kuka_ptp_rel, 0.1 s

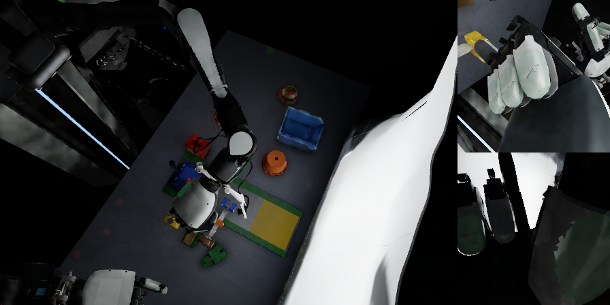R joints -36 -26 46 1 25 -66, 425 -265 174, 10 42 -90, -91 -34 -25, 95, tips 29 132 73, 30 10 82, 22 75 8, 38 73 -4, 53 71 -16. L joints 6 -95 103 107 -67 -7, 449 -45 140, -25 -2 -97, -26 -96 8, 37, tips 27 -104 79, 26 -41 82, 19 -74 16, 36 -73 4, 52 -73 -8. Camera 571 -108 850, -18 32 -93, 87 49 0

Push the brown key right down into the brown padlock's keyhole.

L: PTP_REL {A1 1.10, A2 2.36, A3 -1.55, A4 -0.18, A5 -2.22, A6 5.34}
L: GRIP(34.5)
